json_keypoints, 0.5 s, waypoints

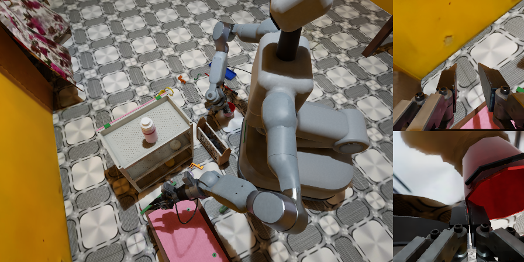R 131 -212 89, -44 -29 -85, 34 -93 13, 3. L 443 545 353, 82 39 -41, 17 -86 -49, 23. Camera 208 707 1366, 9 -49 -87, -98 -18 0
{"right": {"points": [184.4, -177.5, 191.4, 127.5, -201.0, 87.8, 135.3, -222.4, 90.9]}, "left": {"points": [343.8, 497.6, 401.8, 446.3, 526.4, 342.4, 439.0, 563.4, 363.5]}}

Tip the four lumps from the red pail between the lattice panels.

{"right": {"points": [186.4, -177.2, 180.5, 130.3, -203.3, 77.1, 137.2, -221.8, 80.0]}, "left": {"points": [344.0, 497.4, 401.7, 446.6, 525.9, 342.1, 439.0, 563.9, 363.8]}}
